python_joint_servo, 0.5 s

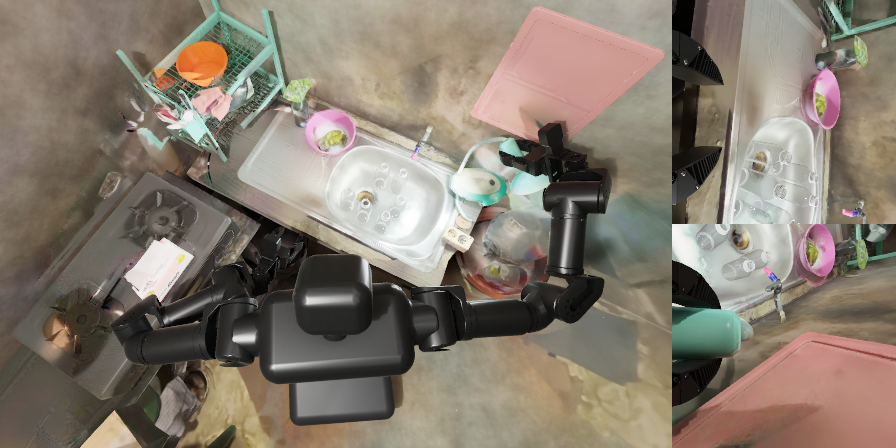R joints -1 -79 -25 -87 -34 44 61, 503 -575 356, 69 31 -66, 51 -85 13, 47. L joints 8 75 -37 -147 58 13 41, 345 135 141, 78 -37 -51, -43 -90 0, 61. Camera -33 -3 1311, 32 -2 -95, -7 -100 -1
right.servo_j([-0.019, -1.377, -0.439, -1.524, -0.595, 0.760, 1.071])
right.gripper.move(0.047)
left.servo_j([0.132, 1.311, -0.649, -2.567, 1.021, 0.234, 0.713])
left.gripper.move(0.061)

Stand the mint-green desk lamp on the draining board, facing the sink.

right.servo_j([0.046, -1.315, -0.604, -1.734, -0.529, 0.934, 1.090])
right.gripper.move(0.001)
left.gripper.move(0.062)
